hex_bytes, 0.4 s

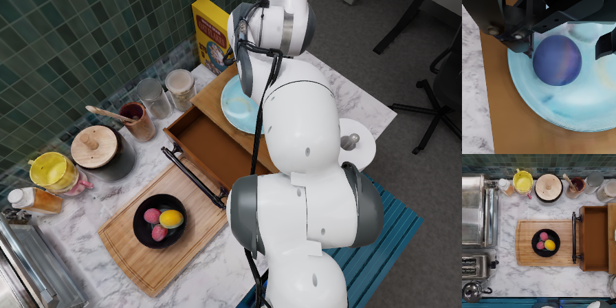R 123 757 528, -1 100 -3, -81 -2 -59, 85. Camera 943, 0 93 35, 100 0 0

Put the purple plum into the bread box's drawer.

80180088E80E7FF80E002
